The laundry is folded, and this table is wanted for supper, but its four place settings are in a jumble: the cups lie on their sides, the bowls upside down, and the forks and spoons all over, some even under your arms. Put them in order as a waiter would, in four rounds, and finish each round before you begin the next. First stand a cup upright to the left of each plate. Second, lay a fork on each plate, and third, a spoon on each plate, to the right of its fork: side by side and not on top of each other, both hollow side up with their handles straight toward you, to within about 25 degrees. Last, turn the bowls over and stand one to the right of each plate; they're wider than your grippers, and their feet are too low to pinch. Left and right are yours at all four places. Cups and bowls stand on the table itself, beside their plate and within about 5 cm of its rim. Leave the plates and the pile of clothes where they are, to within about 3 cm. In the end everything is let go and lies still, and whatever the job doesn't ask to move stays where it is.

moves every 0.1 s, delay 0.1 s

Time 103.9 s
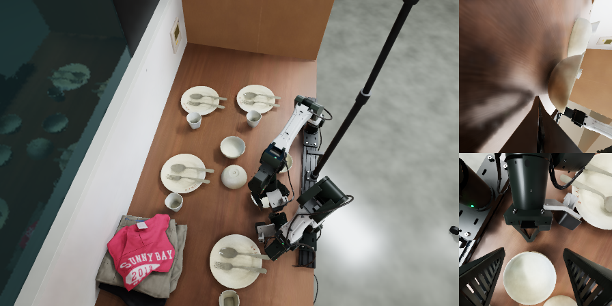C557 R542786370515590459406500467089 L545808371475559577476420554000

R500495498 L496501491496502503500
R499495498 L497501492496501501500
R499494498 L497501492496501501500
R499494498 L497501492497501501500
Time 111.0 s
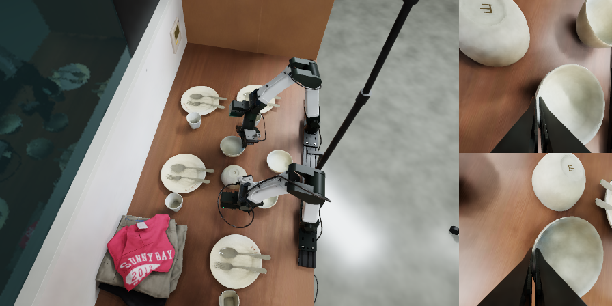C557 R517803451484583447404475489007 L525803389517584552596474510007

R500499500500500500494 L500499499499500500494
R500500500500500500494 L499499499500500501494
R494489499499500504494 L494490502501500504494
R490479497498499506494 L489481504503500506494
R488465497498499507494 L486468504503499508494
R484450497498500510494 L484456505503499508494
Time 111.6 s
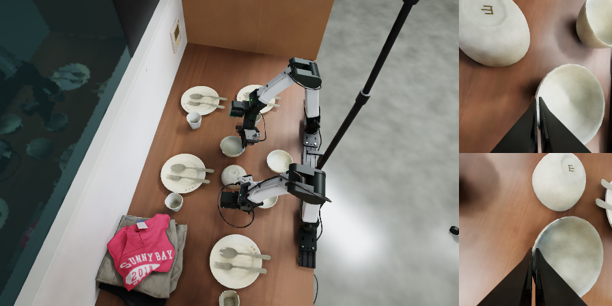C557 R517803451485583447403476489007 L524802389517584552596474510007

R473437503498503512494 L474452507499495505494
R467432509498506512494 L466455509495491501494
R453446525499513508494 L448461516488480498494
R444460540500519504494 L434468521483471496494
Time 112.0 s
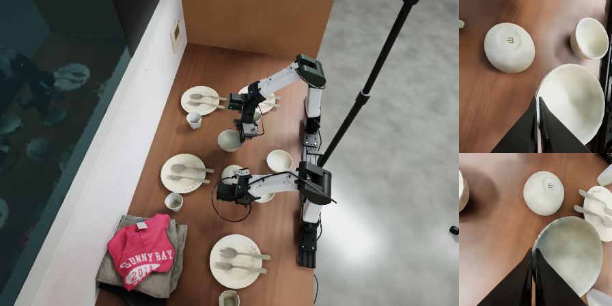C557 R513789452482583447404474492007 L518790391513586550596477515007

R435469558500526502494 L422476529480459495494
R435476567500529501494 L419480532479451496494
R440476574500530501494 L420483539483444500494
R443474578500531502494 L422484543486439504494
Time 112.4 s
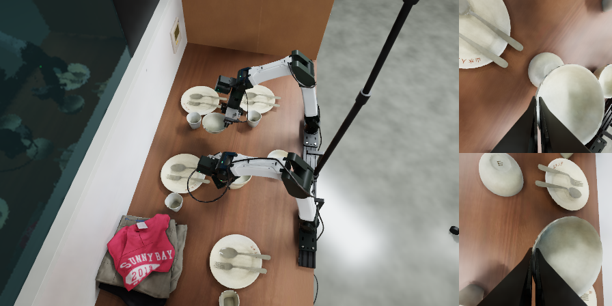C557 R493781469469584454405474517007 L494782403501594535585481550007

R449477583500531503494 L427489549491435508494
R455482587500531503494 L430494554496433512494
R464490590499531503494 L440500558504431514494
R469496593499531503494 L445503561510429518494
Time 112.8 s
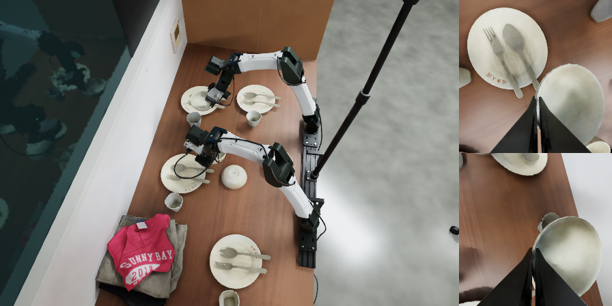C557 R477778496456584468415473546007 L472782423478596519545492589008

R477500595499531503494 L455505559516433520494
R481502596499531503494 L462506556519437522494
R488503597500531504494 L474514536516450517494
R493504597500531505494 L479522521513460514494
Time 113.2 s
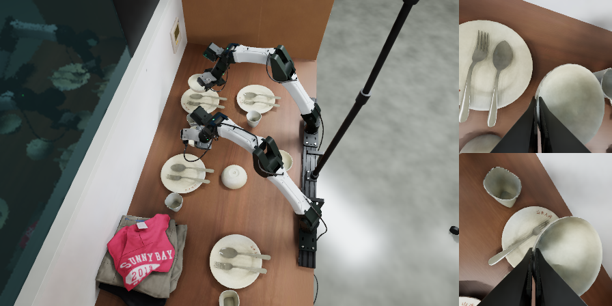C557 R470782526448584482435474571007 L462790446455589511491483598008

R499510586500527505494 L484520504507473510494
R501514577501523505494 L486516496503482508494
R503523551500516503494 L488508491500489506494
R502530532500511502494 L492507492499493504494
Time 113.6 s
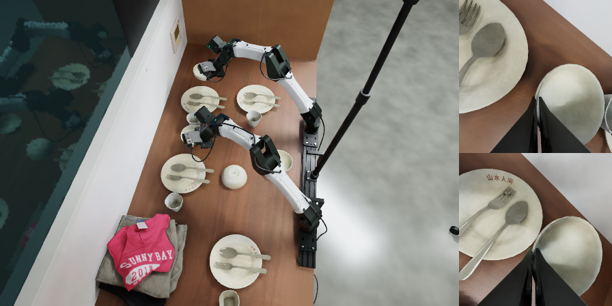C557 R471791552444583497457475587007 L460799451447585507469474591007

R501523517500506502494 L494507493498495503494
R502520508 L495508493498496502494
R503517505500502499494 L495506493497497502494
R504515505500502499494 L494504494498497502494
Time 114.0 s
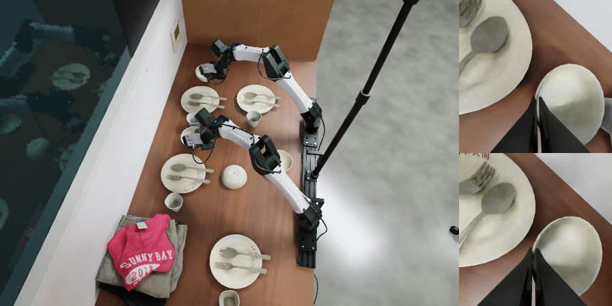C557 R472799556444583500463476590007 L460802451448585505467474591007

R503509506 L493501494498497503494
R502505507 L493500495498497503494
R501501507 L493499495498497503494
R500499507 L493499495498497503494
